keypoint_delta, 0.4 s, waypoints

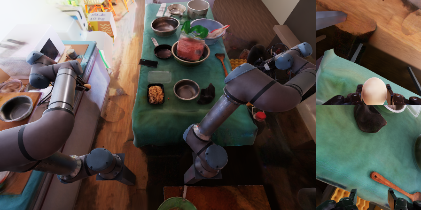R 662 822 776, -32 89 32, -41 -44 80, 56. L -475 772 624, 45 89 11, -43 10 90, 42. Camera 1405, -2 85 53, 100 2 0

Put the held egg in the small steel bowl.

R610595563518503458548530489 L364489479454515474452521511
